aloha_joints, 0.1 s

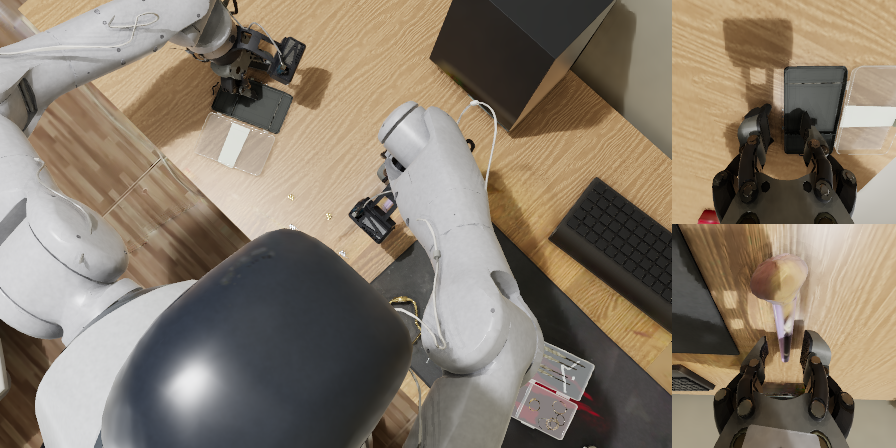R joints 7 -110 -48 -48 -106 -45 -39, 425 83 23, 0 0 -100, -2 100 0, 46. L joints 65 -26 -55 -85 51 -53 -35, 376 386 13, 14 -33 -93, -92 -39 0, 38. Camera 143 -32 1275, 12 12 -99, 70 -72 0
[1.142, -0.451, -0.962, -1.477, 0.888, -0.933, -0.614, 0.31, 0.128, -1.912, -0.845, -0.833, -1.841, -0.789, -0.678, 0.38]

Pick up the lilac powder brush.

[1.119, -0.442, -0.920, -1.474, 0.887, -0.919, -0.601, 0.31, 0.109, -1.917, -0.853, -0.815, -1.846, -0.782, -0.679, 0.38]
